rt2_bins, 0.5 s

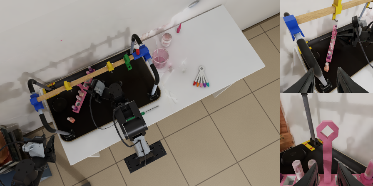R 433 -139 113, 70 70 -11, 71 -71 1, 29. L 245 71 297, 76 -46 -46, -52 -85 0, 33. Camera 15 -224 1249, 23 -12 -97, -45 -89 0

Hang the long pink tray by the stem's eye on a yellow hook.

0 137 137 127 128 128 129 182 128 128 128 128 128 128 166
